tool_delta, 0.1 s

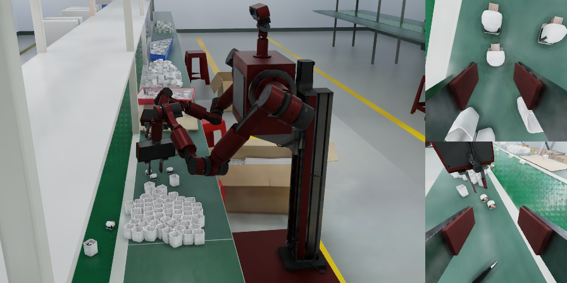R -278 733 2091, -17 49 -85, -98 0 19, 56. L -249 817 1878, -11 97 23, 91 0 42, 46. Base. Camera 868, 0 34 94, 100 0 0

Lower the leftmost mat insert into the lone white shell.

R500500500500500500499 L499500509500500499499 B500500500
